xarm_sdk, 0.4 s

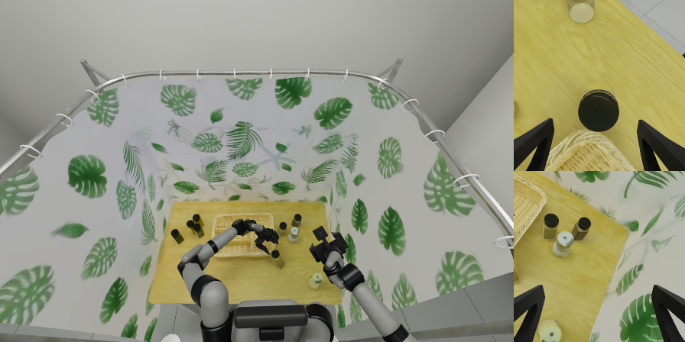R 274 -257 411, 77 -2 -64, 30 -87 38, 89. L 354 -66 144, -49 -51 -71, -72 69 0, 70. Camera -66 33 1265, 65 -3 -76, -5 -100 -1
right.set_servo_cartesian([274.4, -257.3, 410.8, 149.2, -41.6, 40.7])
right.set_gripper_position(843)
left.set_servo_cartesian([353.7, -66.3, 144.3, 179.8, -45.1, -133.7])
left.set_gripper_position(662)

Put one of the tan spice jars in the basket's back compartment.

left.set_servo_cartesian([337.9, -81.4, 105.1, 179.7, -45.5, -133.6])
left.set_gripper_position(647)
